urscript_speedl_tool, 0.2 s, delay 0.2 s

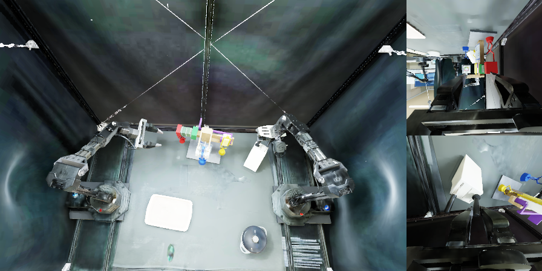R 325 1058 495, -31 95 -4, -94 -31 -13, 14. L -182 1031 480, 88 48 -2, 2 1 100, 61. Camera 1227, 3 90 44, 100 -3 0

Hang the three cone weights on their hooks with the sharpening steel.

speedl(in_tool([-0.003, -0.001, -0.009, -0.01, -0.02, -0.01]), a=5) # right
rq_move(111) # right
speedl(in_tool([0.000, 0.000, 0.000, 0.00, 0.00, 0.00]), a=5) # left
rq_move(0) # left
